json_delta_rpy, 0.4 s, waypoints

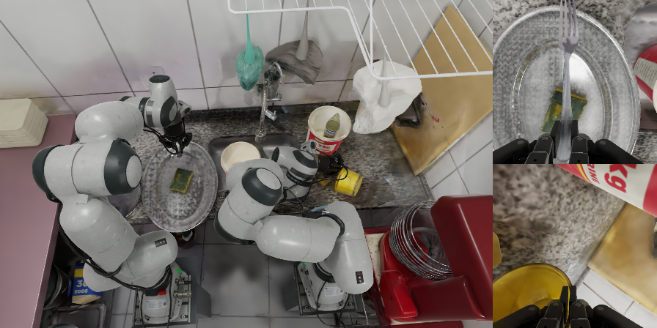R 383 -457 229, 5 -88 -47, 55 -37 75, 6. L 483 235 291, -19 1 -98, 5 -100 -2, 17. Camera -194 -17 1358, 48 -2 -87, -6 -100 -1

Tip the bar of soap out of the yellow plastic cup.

{"right": {"position": {"x": 6.1, "y": -4.9, "z": 6.3}, "rotation": {"roll": -2.0, "pitch": 0.7, "yaw": 0.1}, "grip": 0.00}, "left": {"position": {"x": 0.0, "y": -0.1, "z": 0.0}, "grip": 0.00}}
